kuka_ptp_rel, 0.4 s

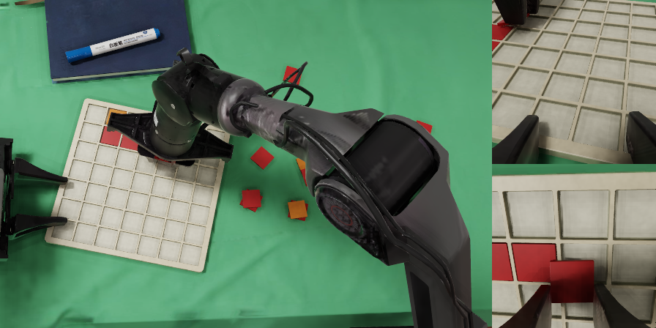R joints 44 125 -81 5 46 54, 290 2 25, -2 13 -99, -23 -97 -12, 24. L joints 13 138 -36 98 -69 8, 227 147 16, 3 -94 -35, -100 -4 1, 50. Camera 2 -6 865, 31 -12 -94, -4 -99 11

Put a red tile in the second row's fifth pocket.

R: PTP_REL {A1 0.04, A2 0.36, A3 -0.86, A4 -4.29, A5 1.10, A6 2.51}
R: GRIP(17.1)
L: PTP_REL {A1 0.02, A2 0.03, A3 0.06, A4 -0.04, A5 -0.02, A6 0.11}
L: GRIP(50.4)
